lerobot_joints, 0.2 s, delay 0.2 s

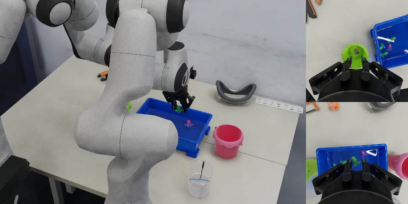R joints 14 34 -6 -127 2 172 -35, 581 -180 121, 20 -2 -98, -6 -100 1, 32. L joints -39 35 20 -120 -22 151 -34, 544 78 131, -1 2 -100, -26 -97 -2, 33. Camera -643 -614 1130, 73 33 -60, 41 -91 0
{"right_j1.pos": 13.9, "right_j2.pos": 34.2, "right_j3.pos": -5.7, "right_j4.pos": -126.8, "right_j5.pos": 2.4, "right_j6.pos": 172.2, "right_j7.pos": -34.5, "right_grip.pos": 37, "left_j1.pos": -38.7, "left_j2.pos": 35.0, "left_j3.pos": 19.5, "left_j4.pos": -120.0, "left_j5.pos": -21.5, "left_j6.pos": 150.9, "left_j7.pos": -33.5, "left_grip.pos": 39}

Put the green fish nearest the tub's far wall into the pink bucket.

{"right_j1.pos": -2.3, "right_j2.pos": 30.9, "right_j3.pos": -0.9, "right_j4.pos": -127.5, "right_j5.pos": 1.3, "right_j6.pos": 164.3, "right_j7.pos": -46.3, "right_grip.pos": 0, "left_j1.pos": -46.5, "left_j2.pos": 39.1, "left_j3.pos": 20.2, "left_j4.pos": -112.0, "left_j5.pos": -7.8, "left_j6.pos": 143.9, "left_j7.pos": -27.7, "left_grip.pos": 52}
